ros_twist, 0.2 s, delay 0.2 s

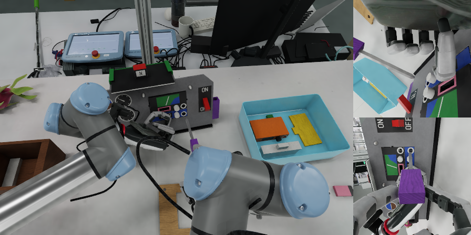R 479 -126 157, 89 29 -36, -36 -5 -93, 36, tips -6 79 237, -4 136 227, -24 81 150, -42 83 144, -64 89 139. L 664 -45 90, 74 -65 -13, -40 -27 -88, 0, tips 8 115 218, 3 129 218, 19 91 151, 38 92 152, 53 88 141. Camera 216 -44 794, 53 -4 -85, -6 -100 1

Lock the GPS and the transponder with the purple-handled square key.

right_twist: {linear: {x: 0.024, y: 0.000, z: -0.005}, angular: {x: 0.02, y: 0.02, z: 0.04}}
right_gripper: {position: 0.000}
right_thumb: {thumb_x: 0.000, thumb_y: 0.000, thumb_z: 0.000}
right_index: {index_x: 0.000, index_y: 0.000, index_z: 0.000}
right_middle: {middle_x: 0.000, middle_y: 0.000, middle_z: 0.000}
right_ring: {ring_x: 0.000, ring_y: 0.000, ring_z: 0.000}
right_little: {little_x: 0.000, little_y: 0.000, little_z: 0.000}
left_twist: {linear: {x: 0.000, y: 0.000, z: 0.000}, angular: {x: 0.00, y: 0.00, z: 0.00}}
left_gripper: {position: 0.000}
left_thumb: {thumb_x: 0.000, thumb_y: 0.000, thumb_z: 0.000}
left_index: {index_x: 0.000, index_y: 0.000, index_z: 0.000}
left_middle: {middle_x: 0.000, middle_y: 0.000, middle_z: 0.000}
left_ring: {ring_x: 0.000, ring_y: 0.000, ring_z: 0.000}
left_little: {little_x: 0.000, little_y: 0.000, little_z: 0.000}
